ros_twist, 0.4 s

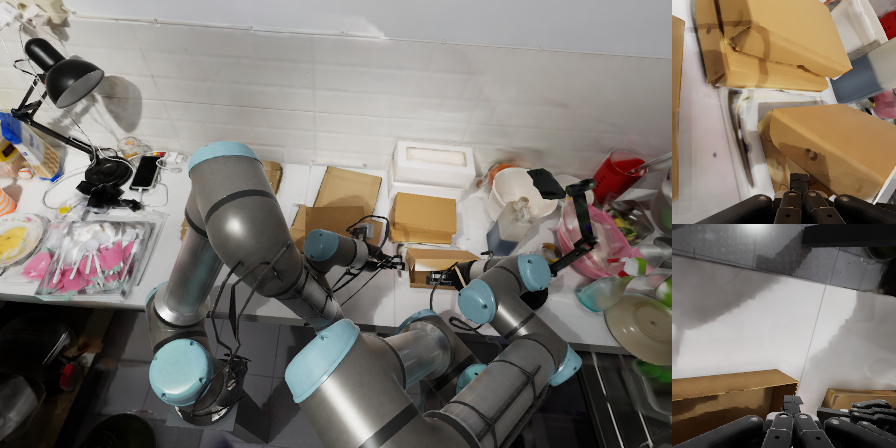R 308 -246 104, 31 45 -83, -16 89 43, 0. L 359 -170 77, 22 -74 -63, -27 -67 69, 0. Camera -165 -1 1015, 57 2 -82, 7 -100 2

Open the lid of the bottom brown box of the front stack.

right_twist: {linear: {x: 0.001, y: -0.012, z: -0.017}, angular: {x: -0.01, y: 0.00, z: -0.01}}
right_gripper: {position: 0.000}
left_twist: {linear: {x: -0.035, y: -0.033, z: -0.012}, angular: {x: -0.08, y: -0.24, z: -0.03}}
left_gripper: {position: 0.000}
